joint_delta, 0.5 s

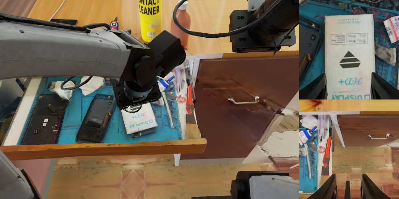R joints -2 65 70 -63 -1 -2, 274 -225 249, 53 0 -85, 0 -100 0, 28. L joints -50 96 63 -43 -26 -61, 277 11 91, 48 13 -87, 25 -97 -1, 49. Camera -92 -30 545, 62 0 -79, -3 -100 -2

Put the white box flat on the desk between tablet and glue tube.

R500500500500500500499 L500494497493498499499
